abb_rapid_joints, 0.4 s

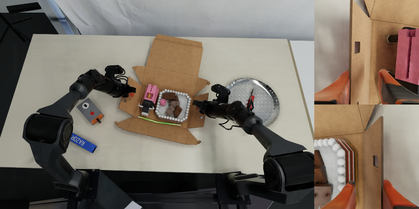R joints 2 91 -37 49 24 -16, 302 -186 72, 38 34 -86, -19 -88 -44, 30. L joints -12 109 -66 -40 45 26, 369 137 67, 17 -47 -87, -18 -88 44, 31. Camera -5 -2 885, 37 1 -93, 2 -100 0
T_ROB_R: MoveAbsJ [2.4,91.2,-37.5,49.0,23.7,-16.3], vmax, fine, tool0;
T_ROB_R: g_MoveTo 29.9;
T_ROB_L: MoveAbsJ [-12.4,109.0,-65.8,-40.3,45.0,26.0], vmax, fine, tool0;
T_ROB_L: g_MoveTo 30.6;

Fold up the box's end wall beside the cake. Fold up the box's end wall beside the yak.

T_ROB_R: MoveAbsJ [25.0,97.4,-57.5,-5.5,40.7,49.4], vmax, fine, tool0;
T_ROB_R: g_MoveTo 20.1;
T_ROB_L: MoveAbsJ [-32.2,106.7,-74.8,-6.2,47.3,-14.7], vmax, fine, tool0;
T_ROB_L: g_MoveTo 19.6;
